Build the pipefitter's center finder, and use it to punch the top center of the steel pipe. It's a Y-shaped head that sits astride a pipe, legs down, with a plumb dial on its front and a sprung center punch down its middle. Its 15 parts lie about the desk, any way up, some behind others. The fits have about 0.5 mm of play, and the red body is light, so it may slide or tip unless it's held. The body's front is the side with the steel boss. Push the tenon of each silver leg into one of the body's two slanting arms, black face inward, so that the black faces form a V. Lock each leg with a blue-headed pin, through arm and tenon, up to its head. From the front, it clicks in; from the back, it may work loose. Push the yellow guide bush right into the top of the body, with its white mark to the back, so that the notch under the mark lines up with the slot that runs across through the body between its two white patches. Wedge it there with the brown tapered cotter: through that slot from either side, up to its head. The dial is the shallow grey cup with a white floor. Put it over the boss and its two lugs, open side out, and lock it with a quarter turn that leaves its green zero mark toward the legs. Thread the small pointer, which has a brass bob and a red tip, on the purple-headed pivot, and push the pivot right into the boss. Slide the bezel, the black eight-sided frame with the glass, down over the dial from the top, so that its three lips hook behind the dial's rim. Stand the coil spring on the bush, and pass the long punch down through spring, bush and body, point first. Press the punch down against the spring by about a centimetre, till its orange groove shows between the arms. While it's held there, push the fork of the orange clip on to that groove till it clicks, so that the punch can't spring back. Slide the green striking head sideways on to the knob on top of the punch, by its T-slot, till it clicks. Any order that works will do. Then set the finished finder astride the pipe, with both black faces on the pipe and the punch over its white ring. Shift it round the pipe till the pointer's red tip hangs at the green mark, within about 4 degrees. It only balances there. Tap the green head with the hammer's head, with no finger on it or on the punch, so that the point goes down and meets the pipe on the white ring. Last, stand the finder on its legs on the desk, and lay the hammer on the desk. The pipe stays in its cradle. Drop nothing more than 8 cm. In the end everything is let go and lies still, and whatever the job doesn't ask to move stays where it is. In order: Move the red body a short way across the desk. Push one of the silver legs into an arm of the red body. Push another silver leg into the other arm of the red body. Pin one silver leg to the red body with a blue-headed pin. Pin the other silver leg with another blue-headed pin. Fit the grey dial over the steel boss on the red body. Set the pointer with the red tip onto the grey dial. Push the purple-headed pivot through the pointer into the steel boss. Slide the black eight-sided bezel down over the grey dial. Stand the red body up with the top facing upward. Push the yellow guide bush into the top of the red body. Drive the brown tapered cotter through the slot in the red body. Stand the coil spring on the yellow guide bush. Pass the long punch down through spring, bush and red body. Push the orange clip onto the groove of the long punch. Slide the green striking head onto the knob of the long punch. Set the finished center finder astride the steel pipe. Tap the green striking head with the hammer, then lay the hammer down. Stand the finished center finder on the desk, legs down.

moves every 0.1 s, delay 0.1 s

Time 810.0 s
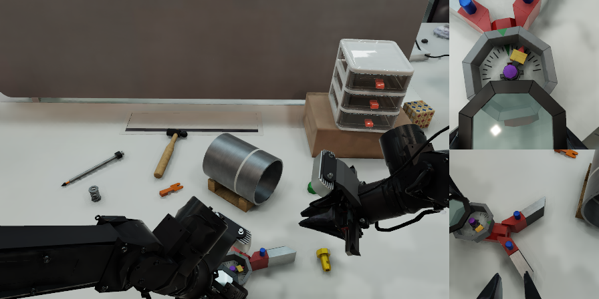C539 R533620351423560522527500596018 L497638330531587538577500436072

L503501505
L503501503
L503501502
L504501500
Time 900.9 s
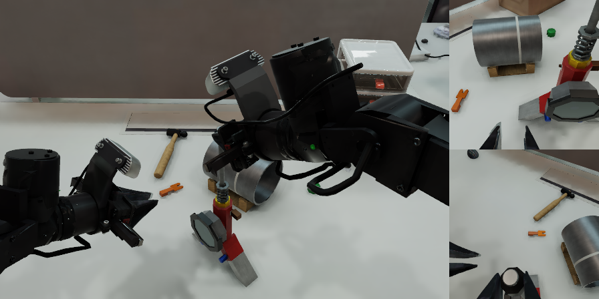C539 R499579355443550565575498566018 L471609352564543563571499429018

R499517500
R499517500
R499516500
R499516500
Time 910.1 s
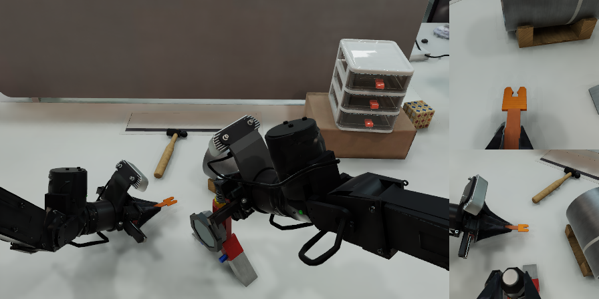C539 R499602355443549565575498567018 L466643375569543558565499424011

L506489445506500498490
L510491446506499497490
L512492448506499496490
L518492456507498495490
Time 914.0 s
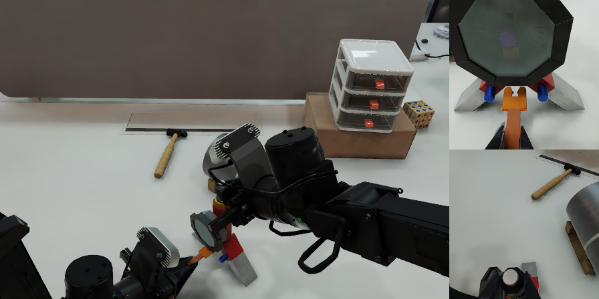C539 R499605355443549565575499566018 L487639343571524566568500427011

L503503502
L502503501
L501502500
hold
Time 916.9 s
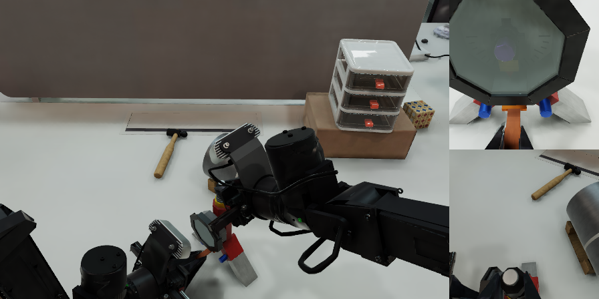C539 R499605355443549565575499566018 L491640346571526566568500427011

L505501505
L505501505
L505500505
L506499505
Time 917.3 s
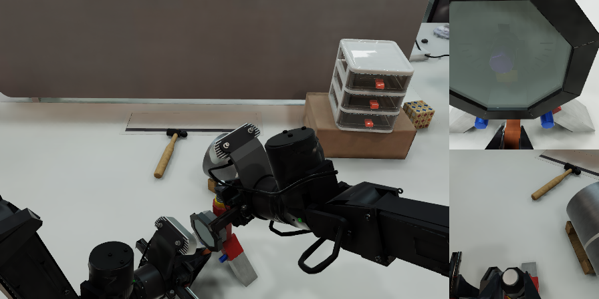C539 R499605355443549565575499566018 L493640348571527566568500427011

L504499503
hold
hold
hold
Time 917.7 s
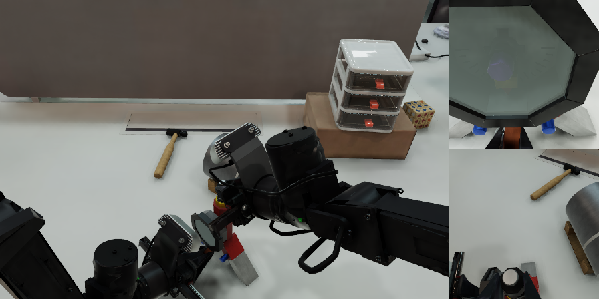C539 R499605355443549566575498566018 L494640349571527566568500427011

hold
hold
hold
L500500500500499500517
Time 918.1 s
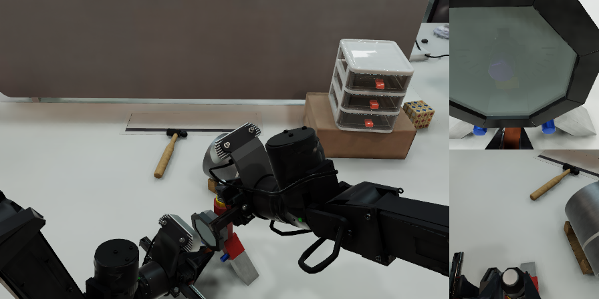C539 R499605355443549566575498566018 L494640349570527566568500427011

L500499500500499500517
R499500499499499501524 L499500500500500500513
R499500499499500501524
R499499500500500500518
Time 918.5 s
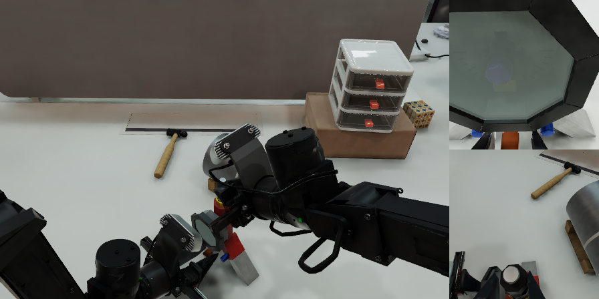C539 R499606355443550565574499567030 L495640349570527566569500427027

R500496503
R500491504503501502500
R499491504503501502500
R500492503
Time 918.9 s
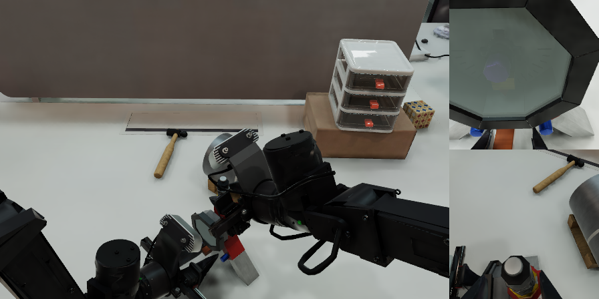C539 R499607354443552564574499567040 L495640349570527566568499427027

R502492500 L498498499
R504492497 L495497498
R508490491 L491496494
R512492486 L488495490
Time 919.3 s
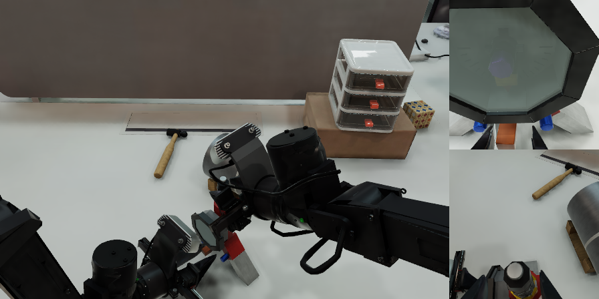C539 R500604354442549565574499567040 L493640348570527566568499427027

R525499493499499499500 L484489490502502499500
R536505502 L480484492503504498500
R544514513499497498500 L478477501504509496500
R544519518499495498500 L478472507504513495500
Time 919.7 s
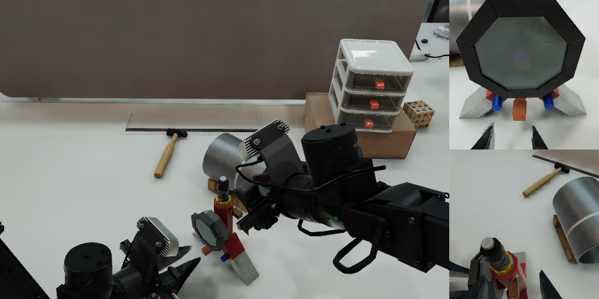C539 R511603354443549566575499566040 L486635345573524564566499425027

R546522523499494499500 L476469511504517494500
R546524525500493499500 L475466511505520493500
R545525526500492499500 L478472508504518494500
R544526526500492500500 L482478504503515496500
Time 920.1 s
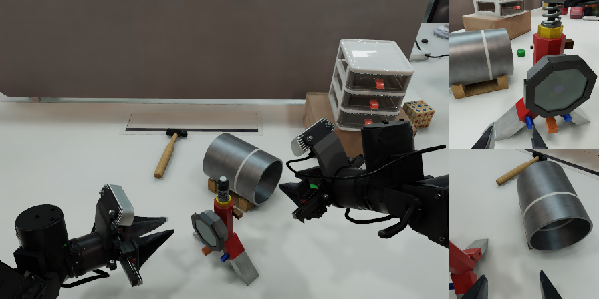C539 R530611365441551563573500569040 L475623351585513551551498414027

R542526527501492500500 L493490499501509498500
R541526528502491500500 L501497496500505499500
R537530529501491500500 L503500498
R535534528500491500500 L502500499
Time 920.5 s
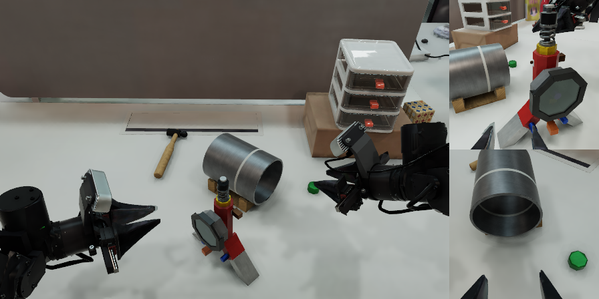C539 R548622377437551559568500573040 L471618351590509542542499409027

R527540526499490501500
R521543524500489501500
R512537517500490501500
R505529511500492502500
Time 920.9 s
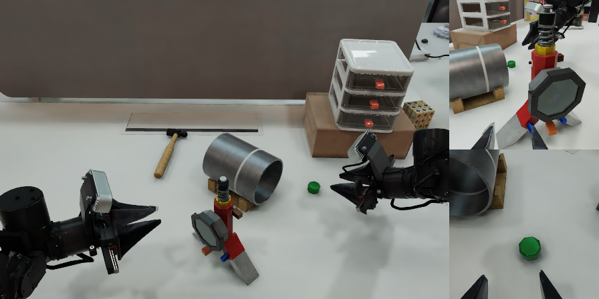C539 R560637389432551553561500579040 L472618351590509542542499409027

R497514503500494502500
R492505497499496502500
R493499496499497502500
R494499497499498502500
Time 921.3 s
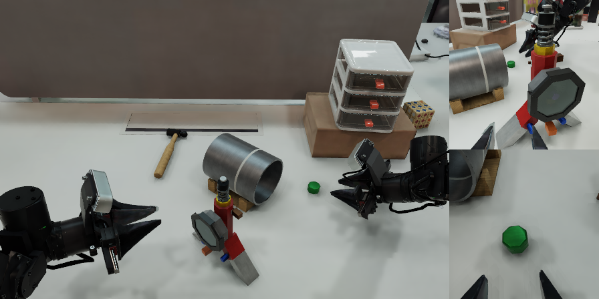C539 R561643392430551550557499582040 L472618351591509541542499409027

R496499497
R497500496
R497500496
R497500496
R497500497
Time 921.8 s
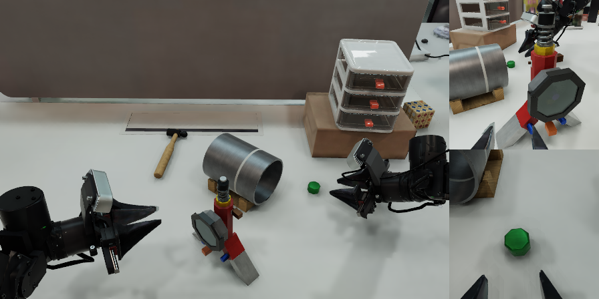C539 R560643392429550549557500582040 L472618351591509541542499409027

R498501497
R498501498
hold
hold
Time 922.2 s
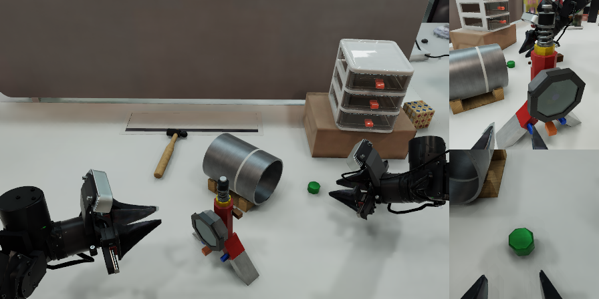C539 R560643391428550548556501583040 L472618351591509541542499409027

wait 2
R493505507500499500500
R486509514
R482512516500499501500
R485511516
R489509515
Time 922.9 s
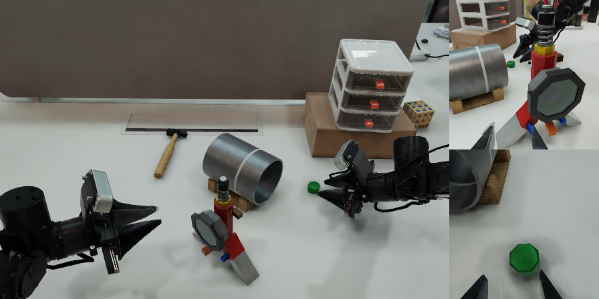C539 R554646394426549546553502585040 L472618351591509541542499409027

R491508513
R494507510
R495505508
R501503507
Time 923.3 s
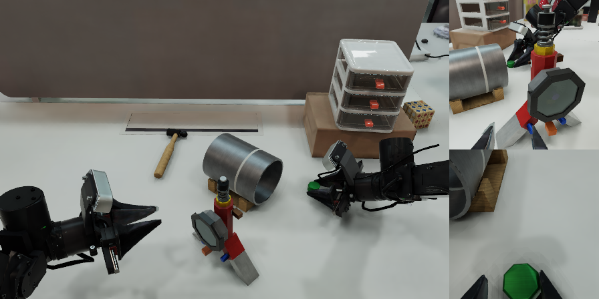C539 R550649397426549546554502584040 L472618351591509541542499409027

R506501506
R506501504
R505501503
R504502502501502499460
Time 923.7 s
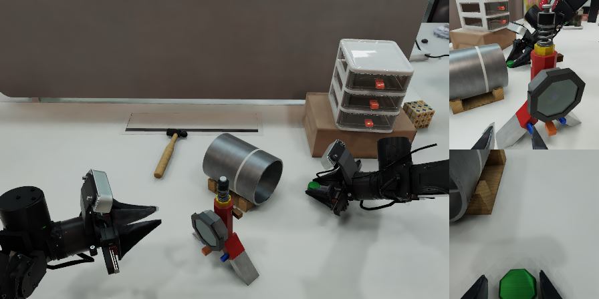C539 R549649398426549546554502584040 L472618351591509541542499409027

R503502502501502499460
R503501503501501499474
R503502502500501499475
R503502502500501499475
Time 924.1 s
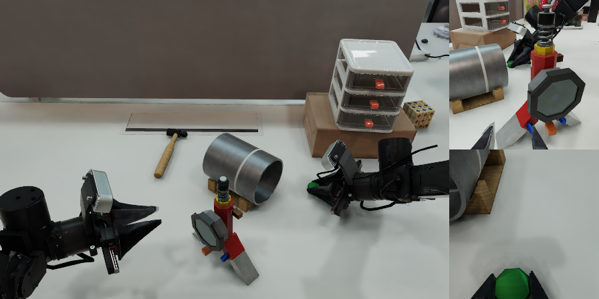C539 R550649399426549547554501584026 L472618351591509541542499409027

R502501502
R501501501
hold
hold
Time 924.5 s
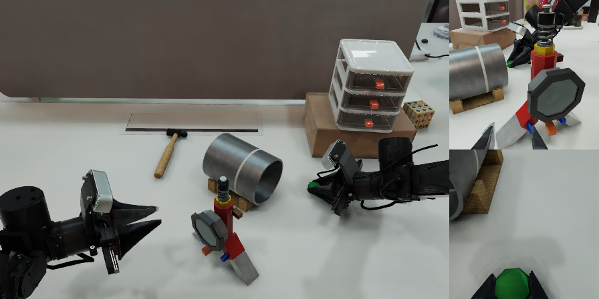C539 R550649399426549547554501584026 L472618351591509541542499409027

R501497501 L500499498493499498520
R501493501 L500498496486497495520
R494483495 L501496494475494491511
R486472489500498500490 L502496493466492488500
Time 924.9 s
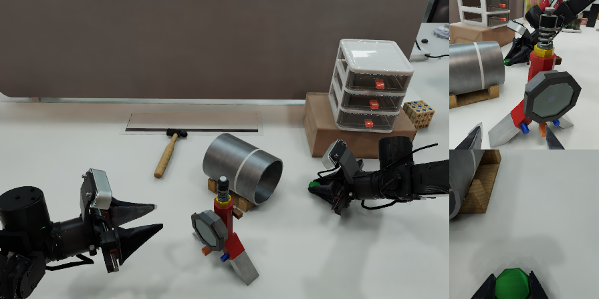C539 R551649399427550547555501583026 L472618350590510542543487411047

R478462480501495501490 L503496493461491486500
R471460473501493501490 L503498493459490486500
R466461465500492501490 L504498494459489485500
R464461461500492501490 L505498494460488485500
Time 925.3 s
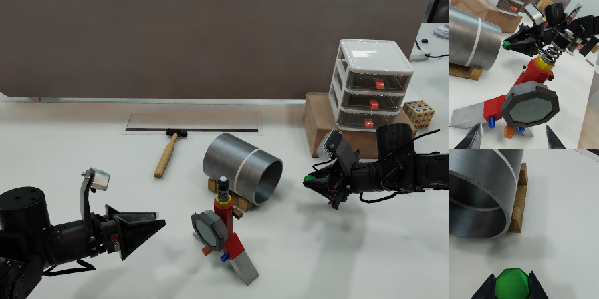C539 R544637391426550544551500586026 L474616347588515545545442432048

R462461459501492501490 L505498495460487485500
R463461458500492501490 L506497496460487484500
R464461458500492501490 L506498497460486484500
R464462458499492501490 L506497497461486484500
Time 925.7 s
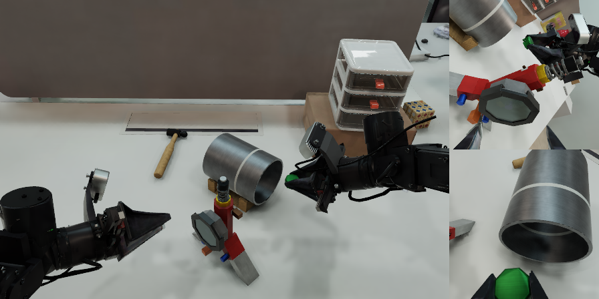C539 R530622376422550537542499591026 L476614345584522549537410477048

R465464459499493501490 L506496499462485484500
R466465459499493501490 L507495500463484483500
R468468463499494501490 L508495500463483483500
R470471467499494501490 L508495501463482483500
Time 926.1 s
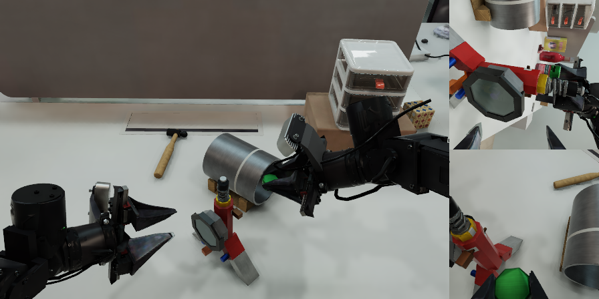C539 R517608362418549530533498594026 L480613344580529552517405527048

R474478476498496500490 L508495502464481483500
R476482484499497501490 L508495503464481483500
R482489493 L508495503465480482500
R487494498 L508495503465479482500
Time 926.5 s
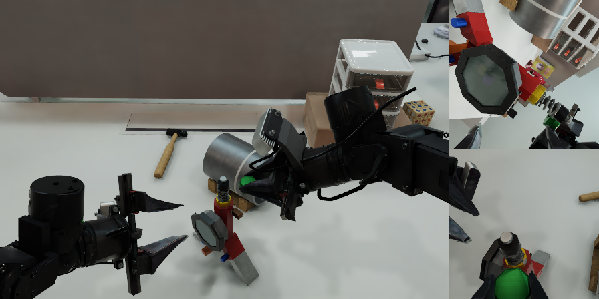C539 R508602354417550525528499596026 L484612344575536555487426566048

R494495502 L508495504466477482500
R499496502500501501490 L508495505466476481500
R500496501 L508495506468476481500
R499496500 L509495507468476481500
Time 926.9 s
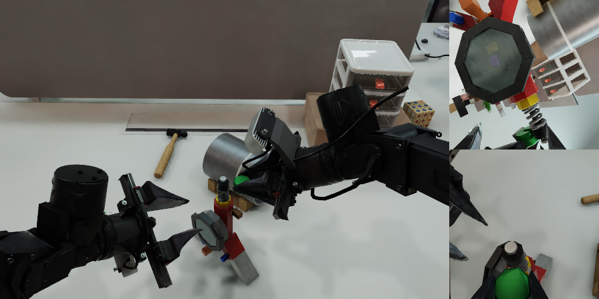C539 R506601354417550525529500596026 L488610345569543558454465582048

R498495499 L507497507474480485500
R498495499 L505498506480483488500
R499495499 L500500505489489494500
R499495499 L498499504496494497500
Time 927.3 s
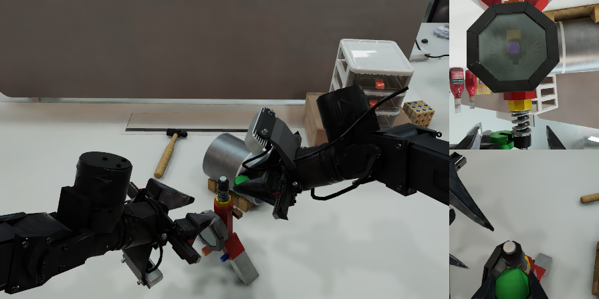C539 R506601354418551526530500596026 L491609347564549559433498574048

R499496499 L497499503
R499496499 L498499503
R499496499 L499499502
R499497499 L499499502
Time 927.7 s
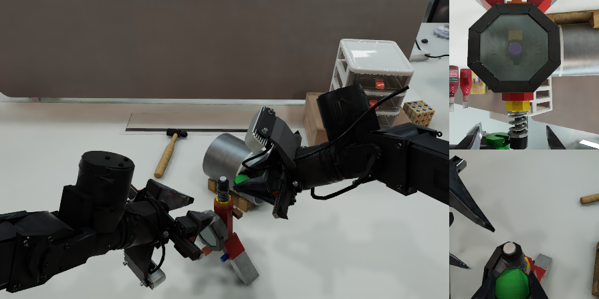C539 R506601354417550526530500596026 L491609347563549560431500572048

L499498502
L499499501
hold
hold
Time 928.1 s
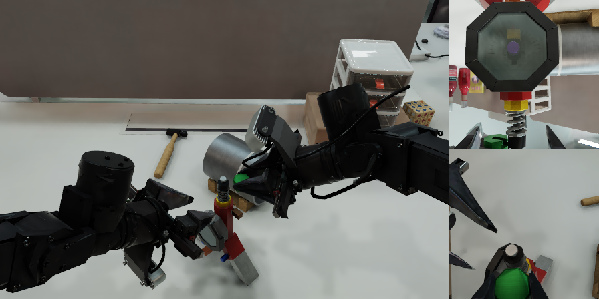C539 R506600354417550525529500596026 L491609347563549561430500572048

hold
hold
L508505506
L516509511
L518510514
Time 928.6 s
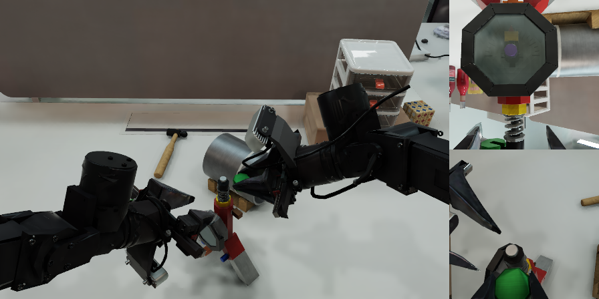C539 R506600354417550525529500596026 L492611349562550561430500571048

L516507514
L513505512
L511505510
L509502508
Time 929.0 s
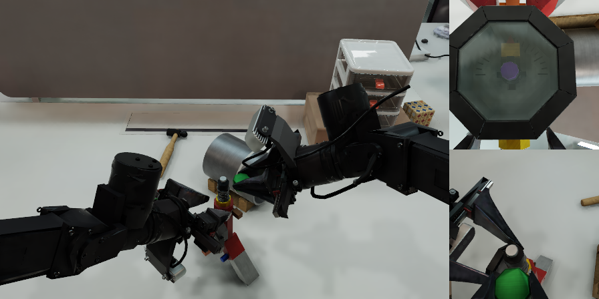C539 R506600354417550525529500596026 L497615353562550561430500571048

L507501506
L504499504
L501499503
L500498503
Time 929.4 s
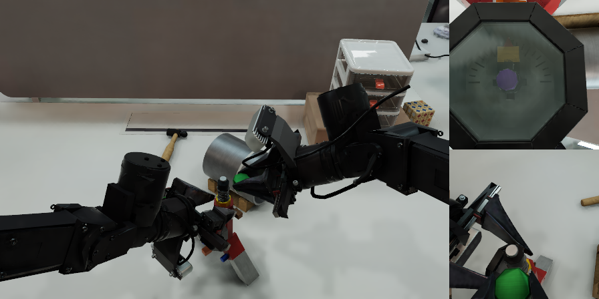C539 R506600354417550525529500596026 L499616355562549561430500571048

L501498502
L501499501501500500460
L501499500501500500460
L501499501500500500467
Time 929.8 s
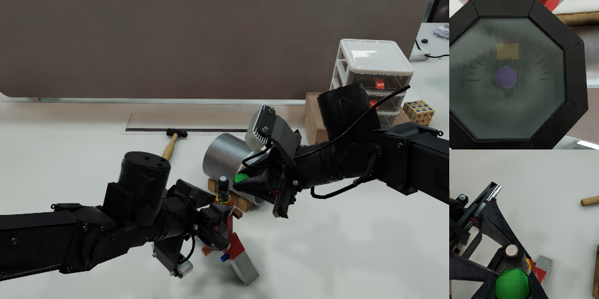C539 R506600354417550525529500596026 L499616355562549561430500571032

L500499501500500500469
L500500501500500500469
L501499500500500500469
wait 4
R500498500500499500490
R500496500
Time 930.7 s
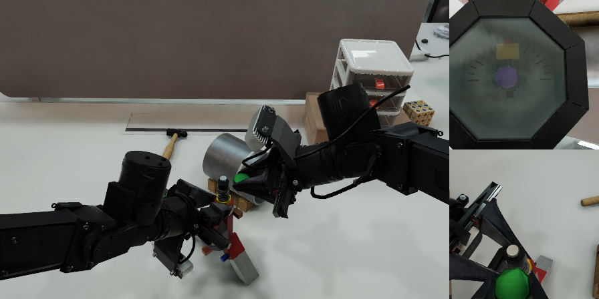C539 R506600354417549525529500596026 L499616355562549561430500571032

R497498499500498500490
R494502499
R493504499
R493504500
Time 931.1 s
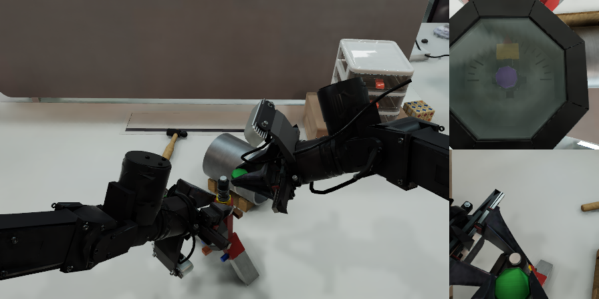C539 R505598354416548525528499596026 L499616355562549561430500571032

R495504502
R497504503
R498504502
R499504502
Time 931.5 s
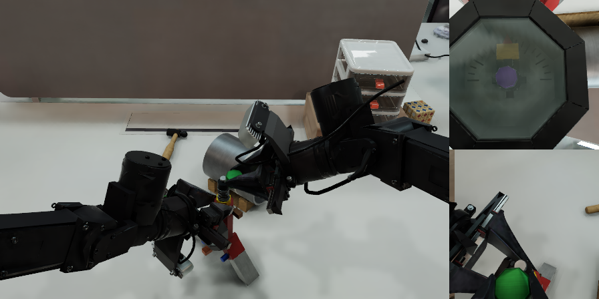C539 R503598354416548524527500596026 L499616355562549561430500571032

R500504502
R500504502
R500504502
R500503501
R500502501
hold
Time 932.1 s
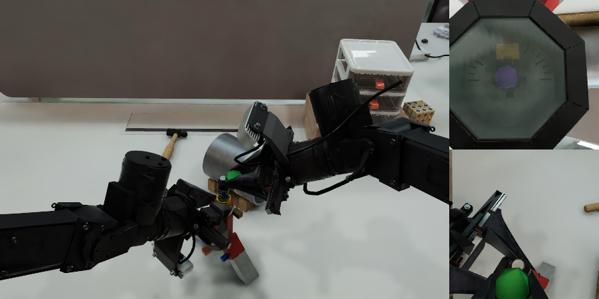C539 R503599354416549524527499596026 L499616355562549561430500571032

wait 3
R502500502
R504500504
R503500502
hold
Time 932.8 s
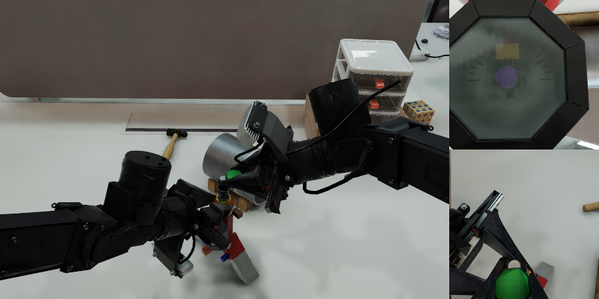C539 R503599355416549525528500596026 L499616355562549561430500571032

hold
hold
hold
hold
hold
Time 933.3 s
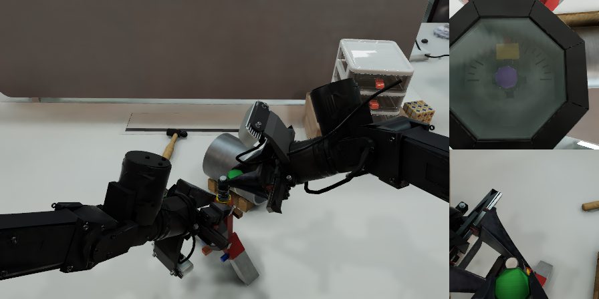C539 R503599355417549524528500596026 L499616355562549561430500571032

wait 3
R498499498
R497499495
R498499496
R499499498
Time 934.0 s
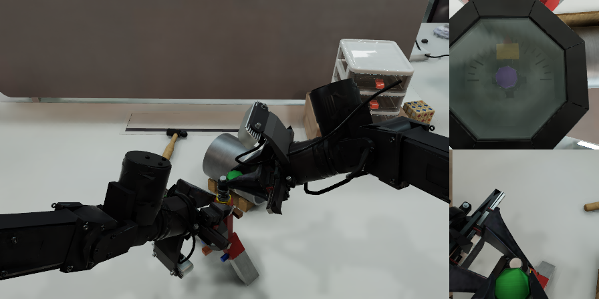C539 R503599354416549523527500596026 L499616355562549561430500571032

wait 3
R502501503
R504501505
R503501505
R502501503
hold
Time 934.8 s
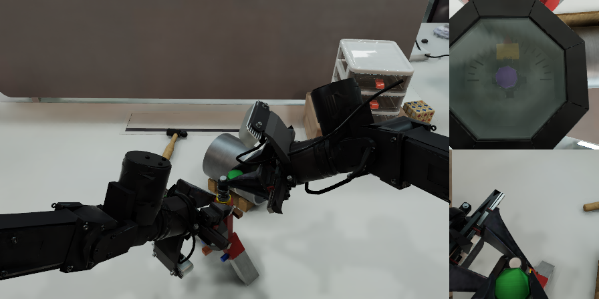C539 R503599354416549524528500596026 L499616355562549561430500571032

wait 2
R498502500
R496504499
R497505500
R498506500
R498505501
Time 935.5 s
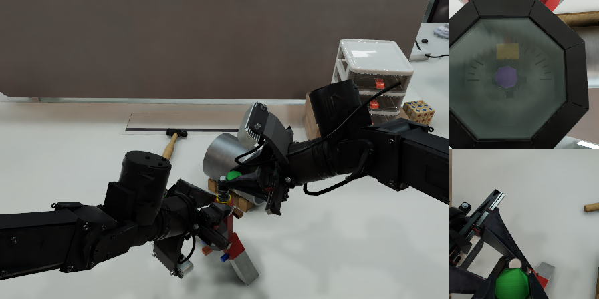C539 R503600354416549524527499596026 L499616355562549561430500571032

R498504501
R496504501
R495504501
R494504502
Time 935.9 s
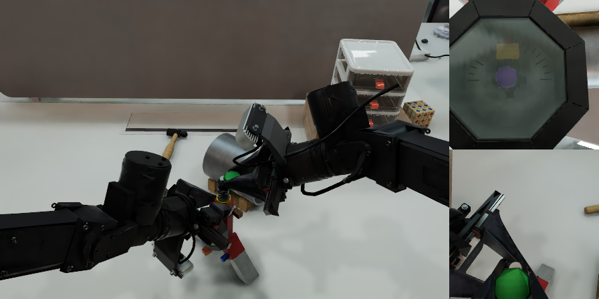C539 R502600355416548524527499596026 L499616355562549561430500571032

R493504502
R494504501
R494504501
R493504502
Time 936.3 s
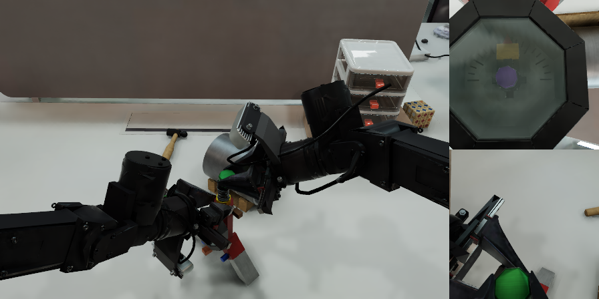C539 R500600355416548524527499596026 L499616355562549561430501571032

R493504502
R493504501
R494504501
R493504501
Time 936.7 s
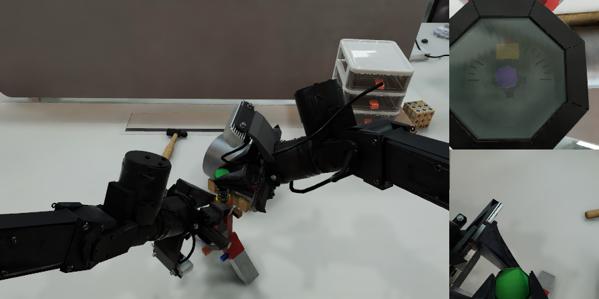C539 R498600356416548525527499596026 L499616356562549561429500571032

R492504501
R491504500 L501500498
R490504500 L503500497
R500500500500500500490 L504500497
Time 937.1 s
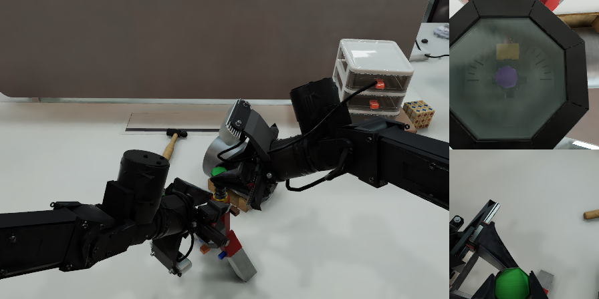C539 R497600357416549525528499596026 L498616357560549563428500569032

R500500500 L505500496
L505500496500503500490
L504500496
L504500496
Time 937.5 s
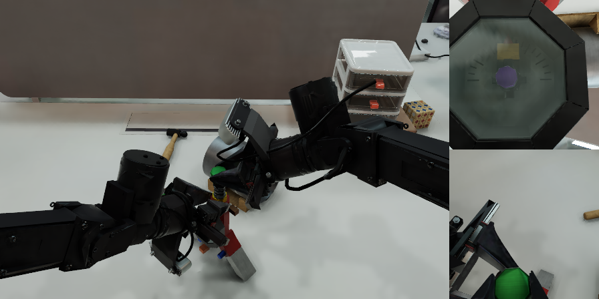C539 R497600357416549525528499596026 L497616357560549563427500569032

L502500498500501500490
L500500500
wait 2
R499501500500500500533
R499501500500500500533
R500500500500500500526
R502500502500501500507 L494500506500495500490
R502500501 L492500508500494501490
